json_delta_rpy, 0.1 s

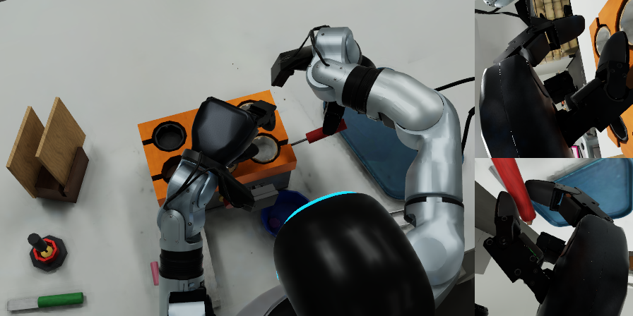R 279 -173 127, -78 29 -56, 43 -40 -81, 16, tips 13 75 130, 13 95 129, -36 41 63. L 298 -55 159, 23 -53 -81, -36 73 -58, 28, tips 4 -70 130, 4 -103 130, -41 -45 60. Camera -69 135 950, 40 -17 -90, -39 -92 0

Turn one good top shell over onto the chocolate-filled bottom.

{"right": {"position": {"x": 1.1, "y": 3.1, "z": 0.3}, "rotation": {"roll": -0.2, "pitch": -0.2, "yaw": 0.2}, "grip": 0.00}, "left": {"grip": 0.26}}
